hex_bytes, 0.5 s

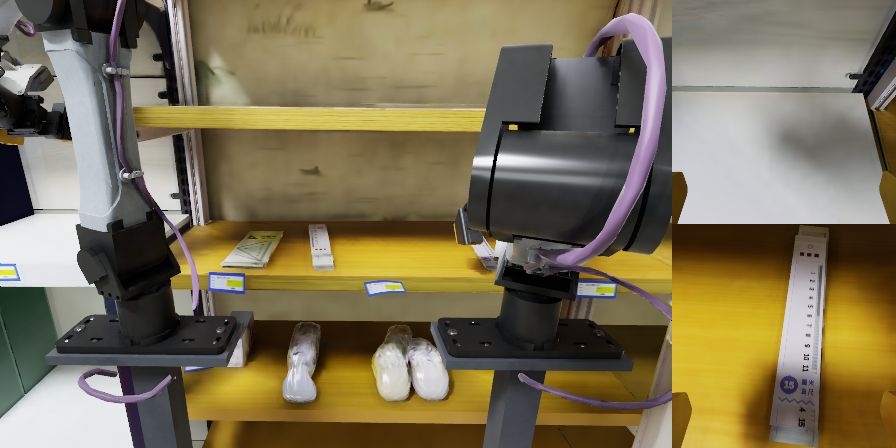R 269 218 622, -3 60 80, 100 -2 5, 93. L -505 64 693, 1 55 84, 100 -1 -1, 93. Camera 282, 0 31 95, 100 0 0

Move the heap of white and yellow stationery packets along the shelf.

8E447A7F587587D815000800800800800800800000
